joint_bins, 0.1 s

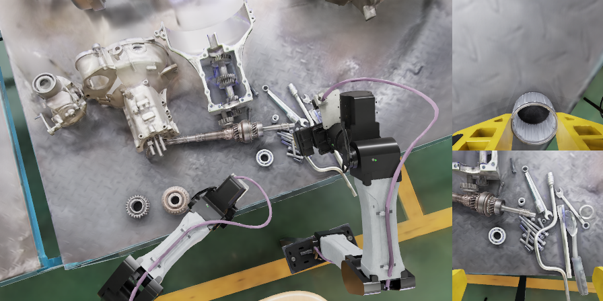R joints -12 78 98 -82 -7 -12, 283 -349 317, 48 2 -88, 4 -100 0, 94. L joints -62 122 86 -41 0 -1, 211 -81 25, 11 -19 -98, -87 -49 0, 30. Camera 130 -64 1187, 20 -7 -98, -33 -94 0

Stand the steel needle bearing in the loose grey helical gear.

128 128 128 128 128 128 255 128 126 131 123 128 128 53
